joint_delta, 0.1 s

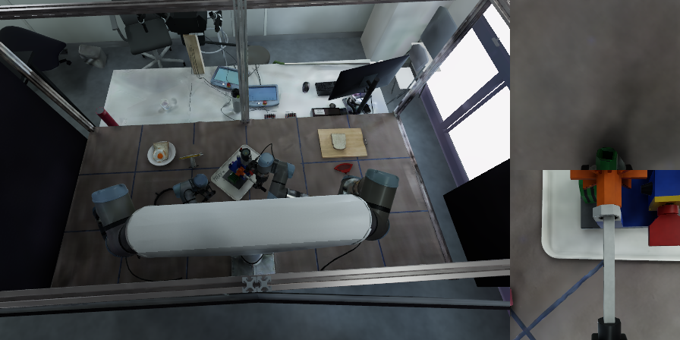R joints 31 -50 104 -100 118 20, 383 -70 169, -8 10 -99, 73 -67 -13, 19. L joints -30 -108 -100 -98 -97 71, 433 322 21, 17 19 -97, -67 74 3, 32. Camera -192 -6 1651, 42 -3 -91, -7 -100 0

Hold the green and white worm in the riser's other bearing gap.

R500500500500500500481 L499501497502499501468
